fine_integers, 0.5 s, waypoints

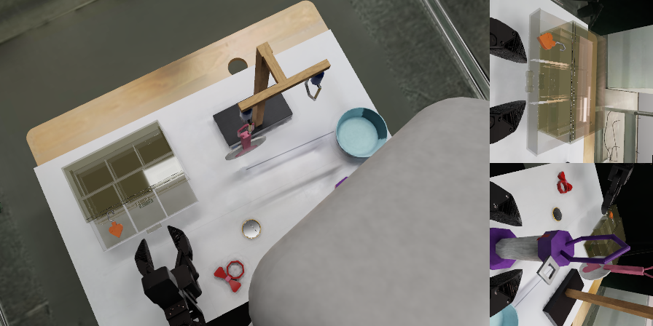R 149 -194 120, 46 71 -53, 84 -55 0, 60. L 250 223 87, 82 3 -57, 4 -100 0, 52. Camera 157 65 1023, 16 -8 -98, -44 -90 0
14942,-19388,12033,-21157,-11405,-11720,5957,25047,22347,8746,-27665,-492,-14469,5207

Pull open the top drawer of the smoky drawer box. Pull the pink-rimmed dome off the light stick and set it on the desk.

15000,-19409,11967,-21174,-11438,-11714,1880,25845,22372,8794,-27658,-490,-14488,1004
